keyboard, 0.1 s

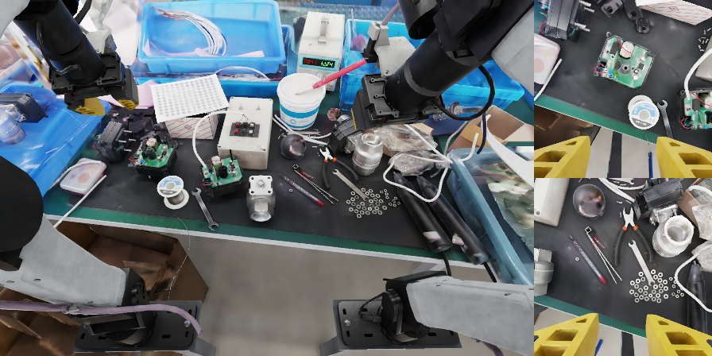R 174 305 339, -8 90 42, 99 1 17, 29. L -273 317 388, -4 97 25, 97 -2 23, 42. Camera 566, 0 81 59, 100 0 0

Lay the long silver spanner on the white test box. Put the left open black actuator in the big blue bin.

R> a12 f6 s1 q1 x1 L> f7 w5 k1 q2 x1
